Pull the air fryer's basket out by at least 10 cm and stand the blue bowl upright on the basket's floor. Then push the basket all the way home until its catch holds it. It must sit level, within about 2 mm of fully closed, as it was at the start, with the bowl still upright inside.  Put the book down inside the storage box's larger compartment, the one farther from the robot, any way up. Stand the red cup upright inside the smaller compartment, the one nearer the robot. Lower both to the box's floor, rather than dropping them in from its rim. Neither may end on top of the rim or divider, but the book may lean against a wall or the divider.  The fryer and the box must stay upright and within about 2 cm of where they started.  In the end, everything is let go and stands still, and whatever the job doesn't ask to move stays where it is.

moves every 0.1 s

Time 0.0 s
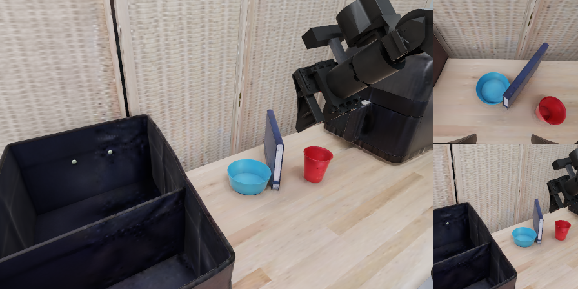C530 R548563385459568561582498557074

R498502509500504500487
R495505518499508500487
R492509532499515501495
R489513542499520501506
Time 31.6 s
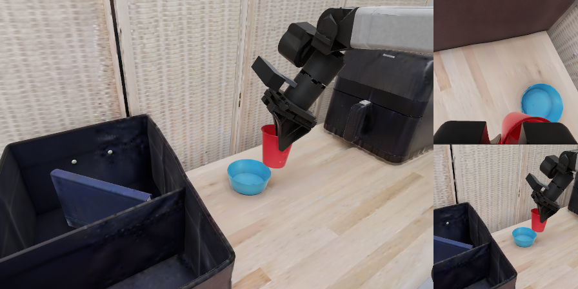C530 R532575380448585497482493598007

R484466476502499505494
R483465475502498505494
R483464474503498505494
R478460470503497506494
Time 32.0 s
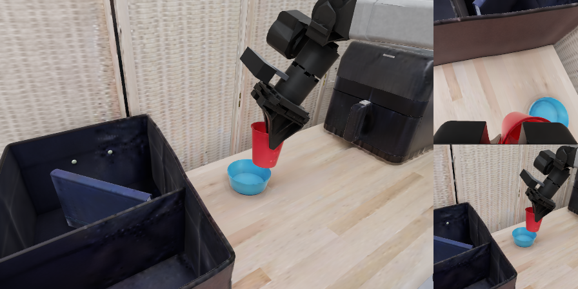C530 R525569373447585494478493597007

R482464474504497506494
R484464473503498506494
R485464473503498506494
R481462470503497507494
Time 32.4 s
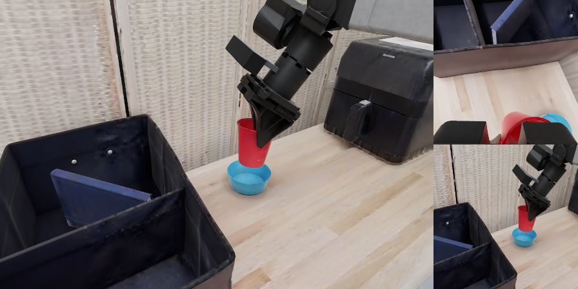C530 R518563364445583492474492596007

R484465474503497507494
R485467473503498506494
R486468473502498506494
R482466470503497506494
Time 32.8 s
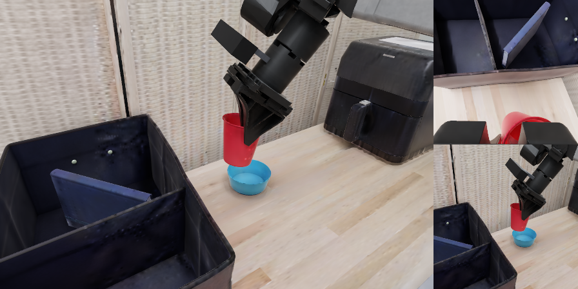C530 R511557355442581490469489595007

R485470474502497506494
R485474474502498505494
R484478473501498504494
R481478471501498504494
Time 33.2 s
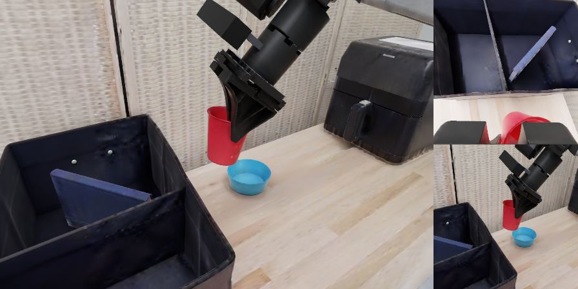C530 R505551346439579488465486593007

R483480475500497504494
R484481474500498504494
R484482473500498504494
R481482470501498504494
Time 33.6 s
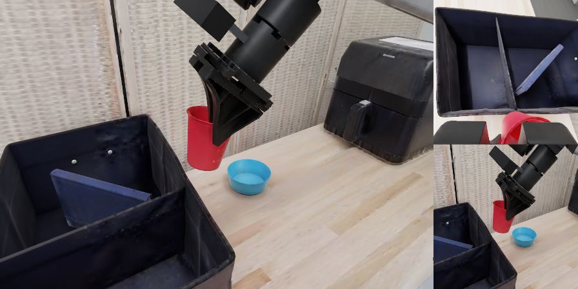C530 R498547336438577485461485591007

R484484473501497503494
R486487478500498503494
R489491483500499502494
R491492485
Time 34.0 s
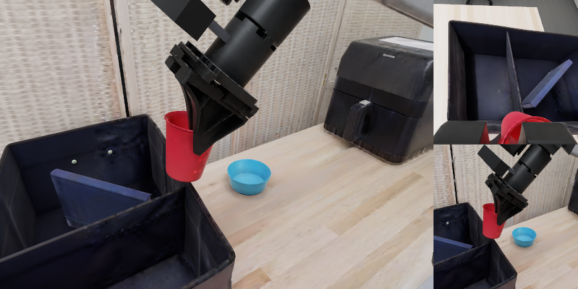C530 R493546328437576483457485589007

R491492485501499502494
R493491486
R494491490
R495490493501500503494
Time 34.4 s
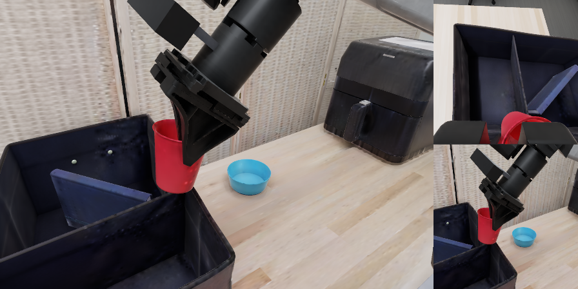C530 R490547324439577482456485588007

R494491494500499503494
R495491493500499503494
R495492492500499503494
R495491492500499503494
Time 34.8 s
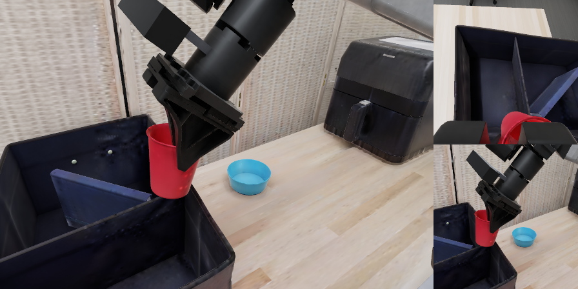C530 R489547322439577481455486588007

R496490495501499503494
R497489498501500504494
R499489500501500503494
R500490500500500503494
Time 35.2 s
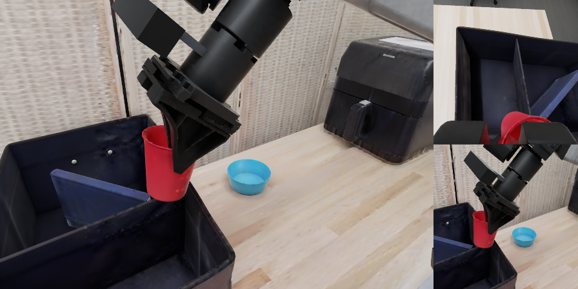C530 R488547321439577481454485588007

R500489500500500503494
R501490500500500503494
R501491500
R501494500
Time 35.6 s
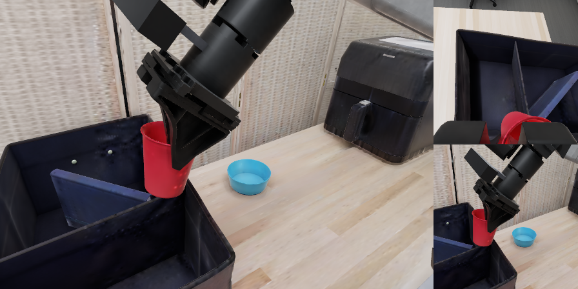C530 R488546321438576481455485588007

R501495500
R502496500
R502498500
R502499500
R502499500
R502499500
R502499499
R502499499
R502499499
R502499500
hold
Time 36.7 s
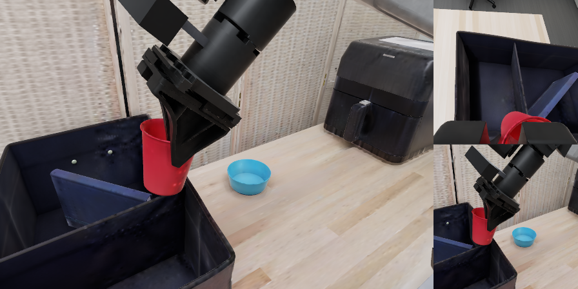C530 R488545321437575481455484588007

hold
hold
hold
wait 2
R497510494500499498494
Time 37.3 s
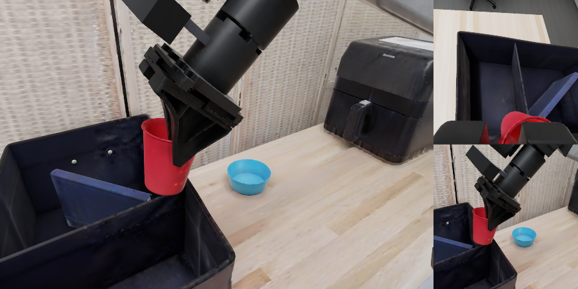C530 R488545321437575481455484588007

R493520488500498495494
R489531483500497493494
R483537479501496493494
R479544481501497493494
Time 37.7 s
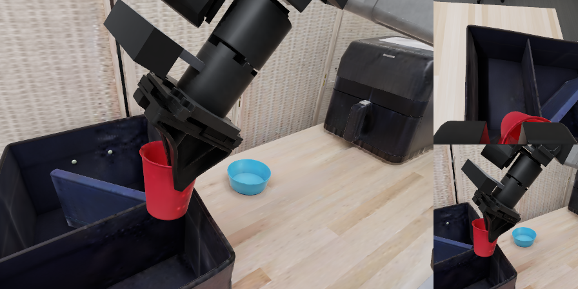C530 R489551315443579478450488586007

R474549486502498492494
R472552491502499493494
R470552493502499494494
R476539496502499496494
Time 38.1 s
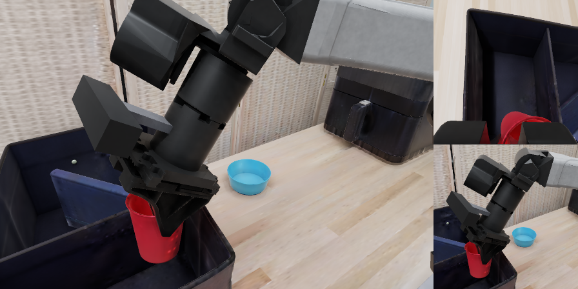C530 R484565311451584476447493584007

R476538497503499498494
R476540497503499498494
R475548497503499497494
R477540498503499497494
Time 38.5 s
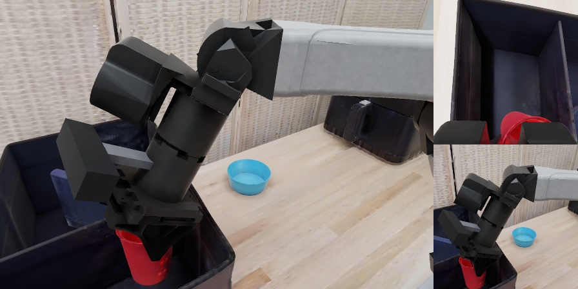C530 R481574310455586476445494584007

R478544499503500498494
R480546500504500499494
R480548499504500500494
R481540499504500500494
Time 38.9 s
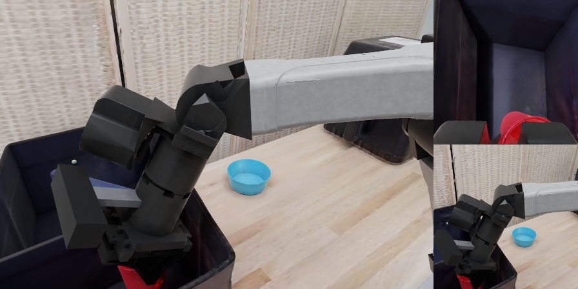C530 R478585309457588477445495583007

R482537500503500501494
R483532501503501501494
R486531501503501501494
R487530501
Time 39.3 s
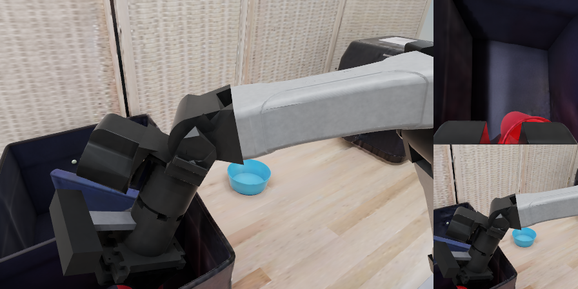C530 R476592309457588478445494583007

R488529500
R489527500
R490526500
R491525500
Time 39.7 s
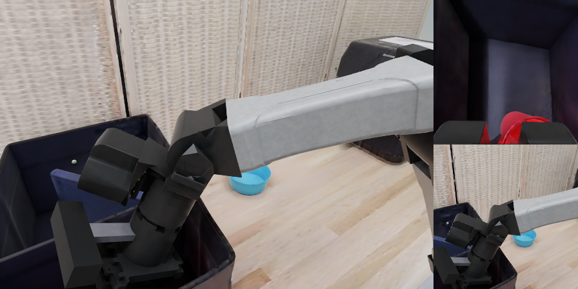C530 R476596309456587479445493583007

R492525500
R493525500
R493523500
R494520500
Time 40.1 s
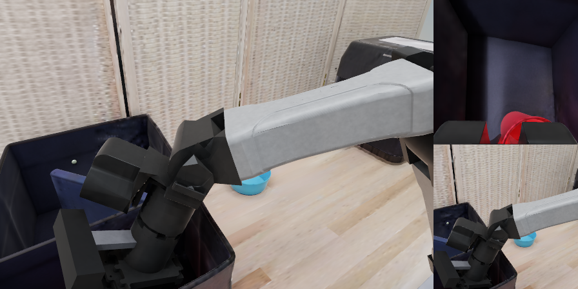C530 R475598309456587479445493583007

R493517499
R494516500
R495517500
R495517500
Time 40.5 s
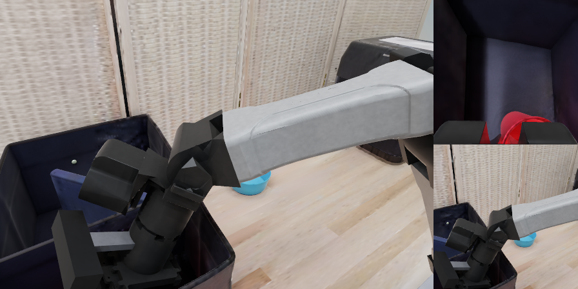C530 R474599309456587479445493583007

R496515499
R498510500
R499504501
R499504502
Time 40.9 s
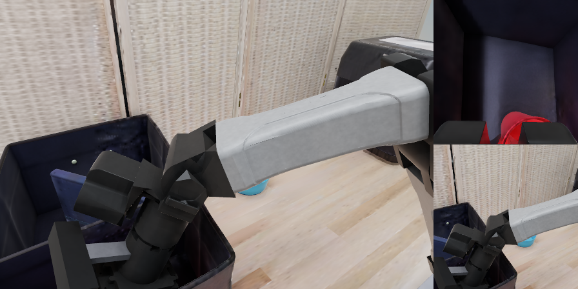C530 R474601308456588480445491583007

R500504502
R501503501
R501503501
R501503501
R501503500
R501503500
R501503500
R501503500
R501502500
R501502500
R501502500
R501502500
R501502500
R501502500
R501502500
hold
R501501500500500499540
R500499500500500499540
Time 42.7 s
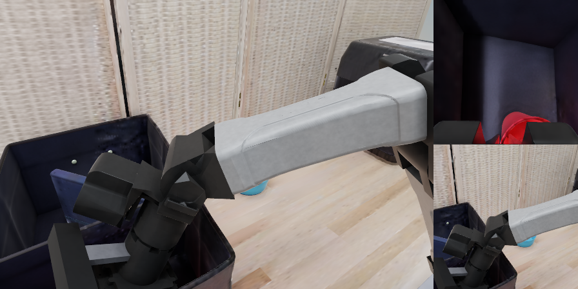C530 R474603308457588480445492583023

R500498501500500500540
R499487501500500502521
R495471504500500505500
R493464507500500505500
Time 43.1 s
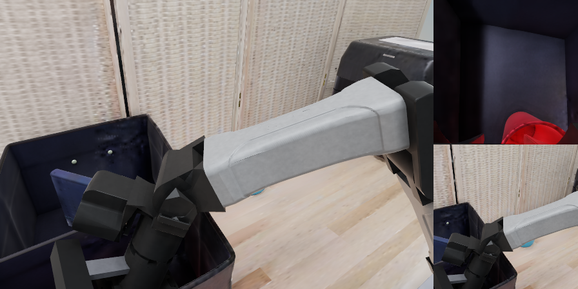C530 R475607308461590480445495583053

R492452508500500506500
R491444509500500506500
R498434512500502505500
R505427514500504505500
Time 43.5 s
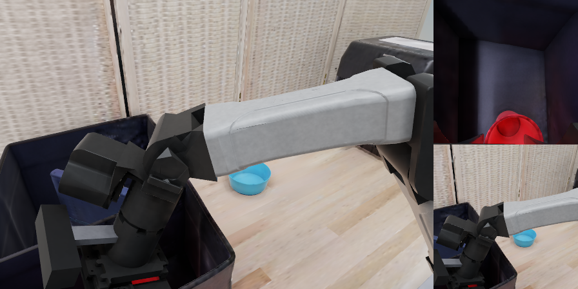C530 R471595311457588481447492584053

R518423519500510505500
R530420523501517505500
R529434518501515505500
R530426522502518509500
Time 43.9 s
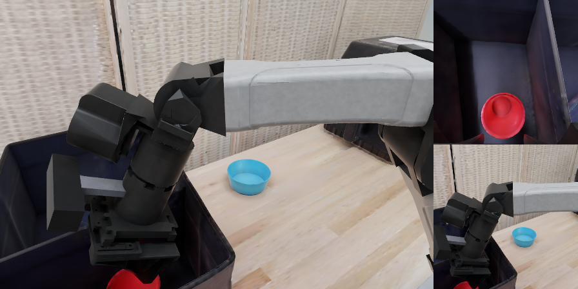C530 R475583316457589487457493590053

R529421527503521512500
R523432523502518511500
R525434530503521512500
R527436534503523512500
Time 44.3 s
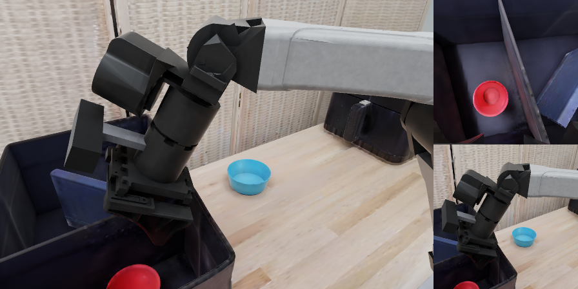C530 R480572324451587497474489596053

R532442539504525511500
R535445542504526511500
R530451535504522510500
R532459534503522509500
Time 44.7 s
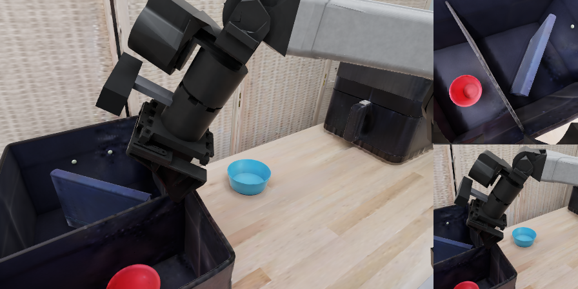C530 R486564336448585512498485599053

R532466534503522508500
R530469529503519507500
R531469533504520508500
R532468534504521509500
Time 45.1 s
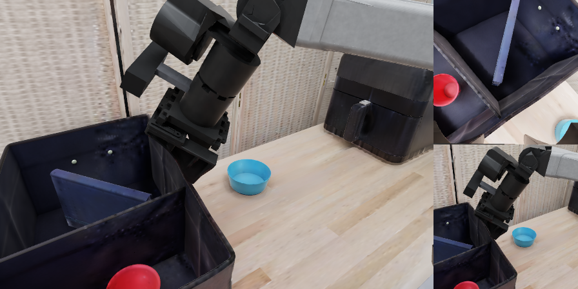C530 R492564346452585523516483597053

R529469529504519509500
R529469533505520510500
R529470534506521510500
R526472529505518510500
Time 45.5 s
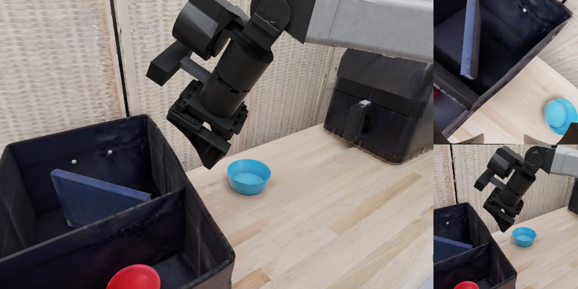C530 R500564356458585533535481592053

R527472533506520510500
R527472534506521511500
R525472529507519511500
R527473531507520511500
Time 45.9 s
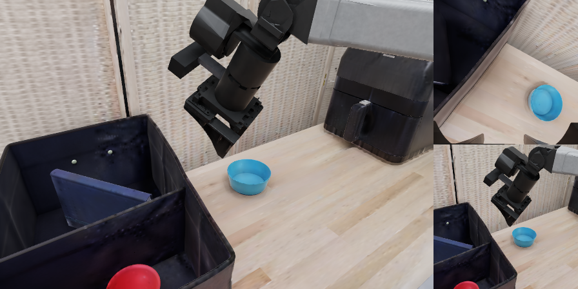C530 R506565367466584542552479583053

R528473533508521511500
R525472529508518511500
R527473532508520510500
R528474532508521510500
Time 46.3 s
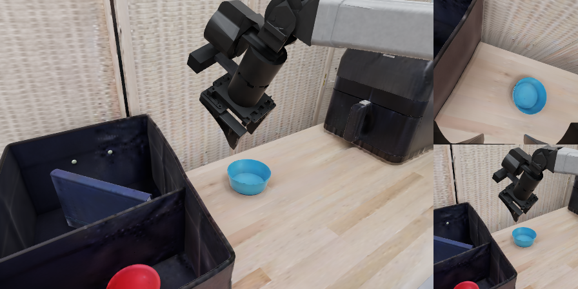C530 R513567377474582551567478571053

R525474527508518510500
R528478529509520510500
R530479531509520509500
R527477527509518509500
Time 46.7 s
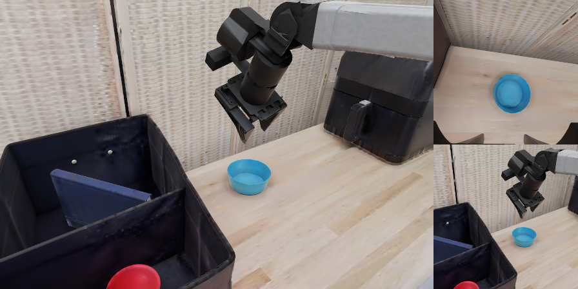C530 R520569386484581557579477556053

R528475530510520510500
R528478531511521510500
R526480527510518509500
R528482529510519508500
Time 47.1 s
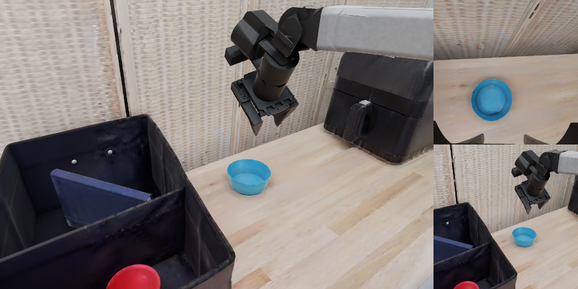C530 R528571396493578562589477539053

R529483531510520508500
R526483528510519508500
R528487530509520507500
R529492530509520506500
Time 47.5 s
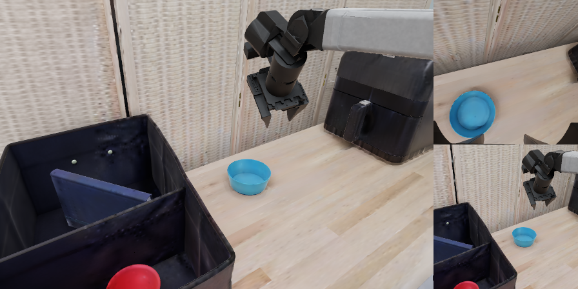C530 R536571405503575566596478520053

R526493527508518505500
R529493529509519505500
R530492530510520506500
R528491528510519506500
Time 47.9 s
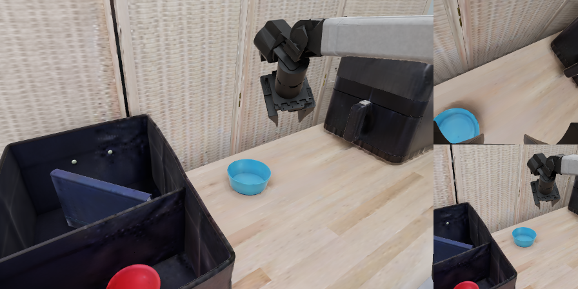C530 R545575413515573567598479501053

R530492528511519506500
R531493528511520505500
R529492526511518505500
R531493528511519505500
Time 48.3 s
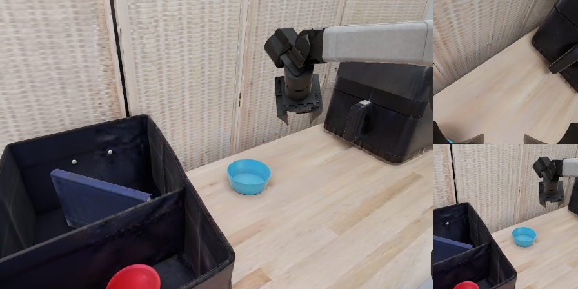C530 R554579421526570566597481482053

R532493529512520505500
R531491528512519505500
R532491528512519505500
R533489529513519505500
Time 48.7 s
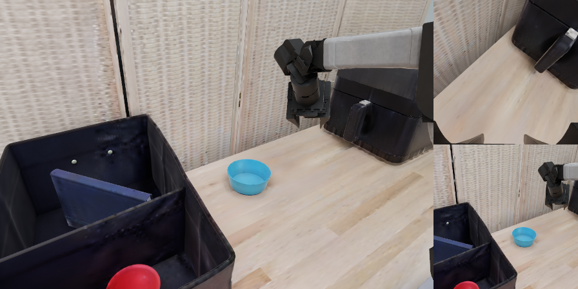C530 R565586429538569562592482464053

R531486529514518505500
R532485531515519505500
R533484532516519505500
R533484532516519505500
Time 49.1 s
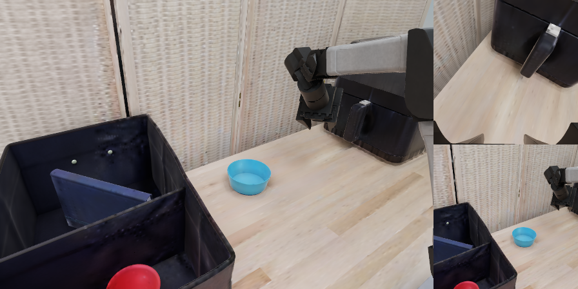C530 R575591436548566558584486447053

R534486531516518504500
R535486530516518503500
R536487530516518503500
R525481524514514502500
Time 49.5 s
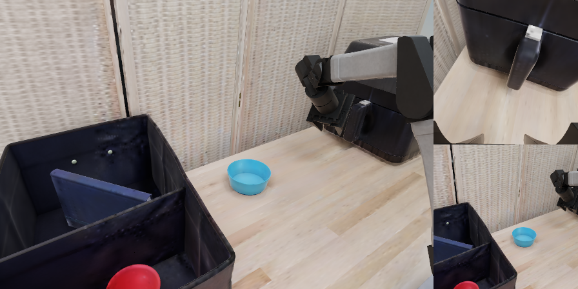C530 R586596443557563552573490432053

R526481524514514502500
R528481525514514501500
R527481523513513501500
R531484522511513499500
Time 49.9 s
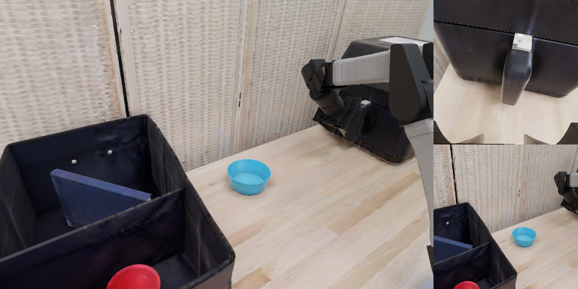C530 R594600449563561548564494423053

R531485520510513499500
R522480516509510499500
R520479513508508499500
R518477511507506498500
